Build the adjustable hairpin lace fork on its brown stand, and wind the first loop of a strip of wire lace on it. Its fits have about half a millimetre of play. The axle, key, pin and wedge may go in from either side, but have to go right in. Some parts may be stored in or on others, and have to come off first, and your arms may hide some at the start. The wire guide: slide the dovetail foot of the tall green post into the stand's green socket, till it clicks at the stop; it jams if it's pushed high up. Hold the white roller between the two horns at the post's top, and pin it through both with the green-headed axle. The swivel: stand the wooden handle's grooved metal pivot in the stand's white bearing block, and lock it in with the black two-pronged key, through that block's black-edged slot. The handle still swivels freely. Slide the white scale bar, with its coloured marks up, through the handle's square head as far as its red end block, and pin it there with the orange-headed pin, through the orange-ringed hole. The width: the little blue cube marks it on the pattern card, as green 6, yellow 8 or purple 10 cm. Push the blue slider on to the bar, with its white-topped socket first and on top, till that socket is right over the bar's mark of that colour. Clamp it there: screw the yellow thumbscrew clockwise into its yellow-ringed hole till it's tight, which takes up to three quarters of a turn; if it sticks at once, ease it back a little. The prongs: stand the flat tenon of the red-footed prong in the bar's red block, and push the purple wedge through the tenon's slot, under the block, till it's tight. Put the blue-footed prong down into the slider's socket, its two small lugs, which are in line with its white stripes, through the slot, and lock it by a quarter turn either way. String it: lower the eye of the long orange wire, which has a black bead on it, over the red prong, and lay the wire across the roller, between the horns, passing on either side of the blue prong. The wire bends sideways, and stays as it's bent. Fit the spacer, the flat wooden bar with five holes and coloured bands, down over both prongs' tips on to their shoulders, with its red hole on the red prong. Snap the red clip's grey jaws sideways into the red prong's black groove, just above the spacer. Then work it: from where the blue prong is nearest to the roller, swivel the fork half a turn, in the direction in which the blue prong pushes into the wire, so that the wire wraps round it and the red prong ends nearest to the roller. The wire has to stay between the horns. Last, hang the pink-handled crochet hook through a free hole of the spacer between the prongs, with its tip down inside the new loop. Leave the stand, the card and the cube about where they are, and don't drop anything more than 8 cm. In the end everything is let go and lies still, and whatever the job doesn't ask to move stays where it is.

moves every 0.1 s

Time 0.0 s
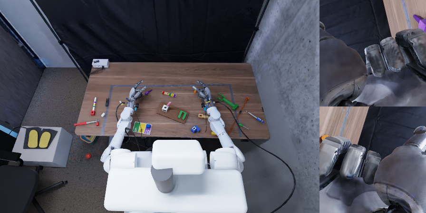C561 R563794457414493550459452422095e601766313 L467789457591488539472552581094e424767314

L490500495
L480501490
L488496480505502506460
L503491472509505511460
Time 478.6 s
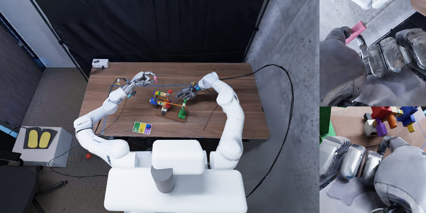C561 R523800437409513461487401497000e584710370 L489734429594498467533513593013e397720340

R484518504502495498500
R489516504501496498500
R496512503e464530493
R497512500500499498500
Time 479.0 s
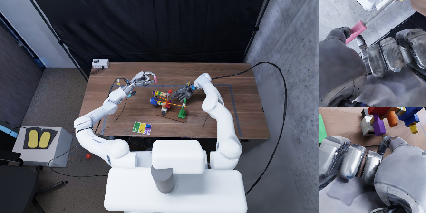C561 R518804438411515457486401495000e569721369 L489734429594498467533513593013e397720340

R500512498501498498500
R494508497
R493507496500498499500
R494506497
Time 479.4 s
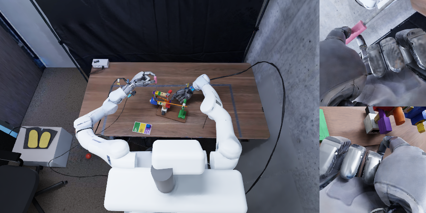C561 R517807437412517456484401493000e568723368 L489734429594498467533513593013e397720340

R494506497500498500500
R494507497
R495505498499498500500
R497502499
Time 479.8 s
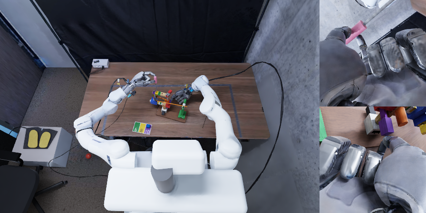C561 R515808436413517455484402493000e567724368 L489734429594498467533513593013e397720340

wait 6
R499500498500500500500
R499500497
R499500495
R499499495
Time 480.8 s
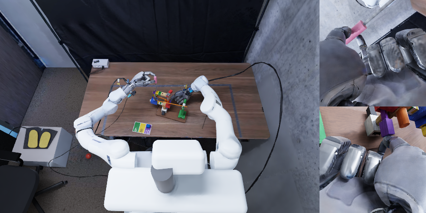C561 R515810435413518455484402493000e569722369 L489734429594498467533513593013e397720340

R500497497e527476508
R497492497
R496495500
R498497500
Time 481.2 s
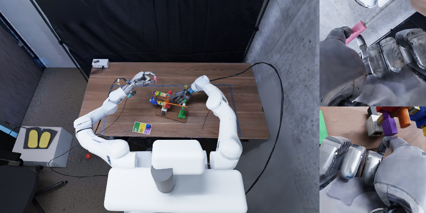C561 R515809434413518455483402492000e575717370 L489734429594498467533513593013e397720340

R498497500
hold
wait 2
R499499498
R499499497
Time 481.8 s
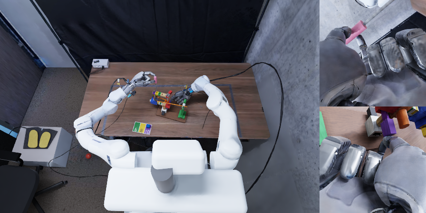C561 R515809434413518455484402493000e575717370 L489734429594498467533513593013e397720340

R499499498
hold
hold
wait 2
L500501496
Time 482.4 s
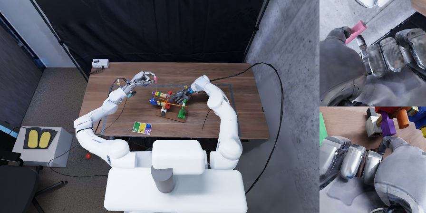C561 R514809433413518455484402493000e576716370 L489734429594498467533513593013e397720340

L500502493502501500490
L499502491
L498503493502501499490
L498503493503501499490
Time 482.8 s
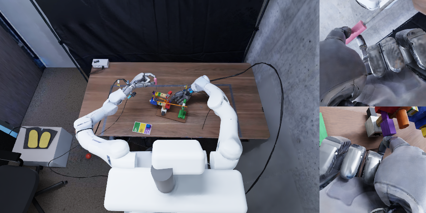C561 R514809433413518455484402493000e576716370 L488734426594498465535510593013e397721340

L499504493
L501502495
L500500498
hold
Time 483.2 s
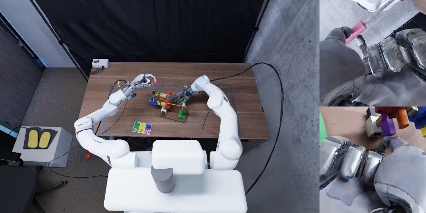C561 R514809433413518455484402493000e576716370 L489735425593499465535509593013e397722339

hold
hold
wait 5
L500503500
L500505500
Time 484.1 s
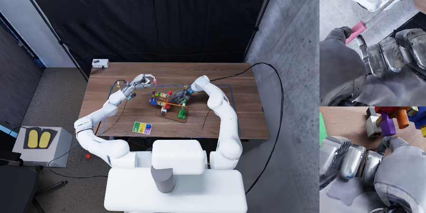C561 R514809433413518455484402493000e576716370 L488735425594499465535509593013e397722339

L500508500
L502508500
L502508500
L502508500
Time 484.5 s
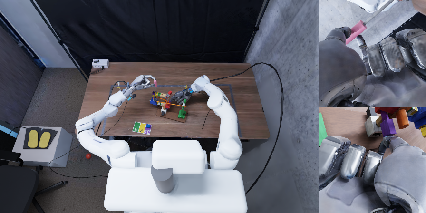C561 R514809434413518455484402493000e576716370 L488738425594499465535509593013e398723340

L501508500
L502507500
L502505500
L501502500
